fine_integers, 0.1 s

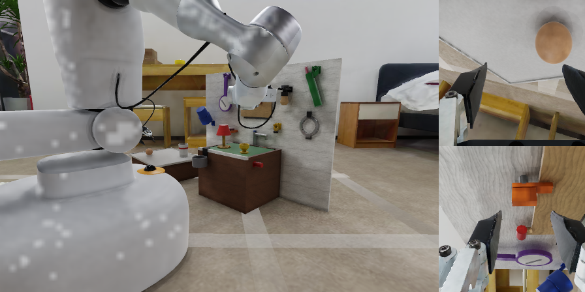R 591 -48 468, 82 57 0, 0 0 -100, 41. L 359 602 202, 63 26 -73, -64 70 -31, 66. Camera -212 -768 448, 62 76 -18, 77 -63 0
59148,-4845,46830,-14408,7486,-7512,4084,35854,60182,20168,-9865,21782,-392,6562

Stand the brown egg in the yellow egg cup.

59147,-4841,46847,-14397,7485,-7509,4196,34283,61013,18781,-9901,21943,14,6542
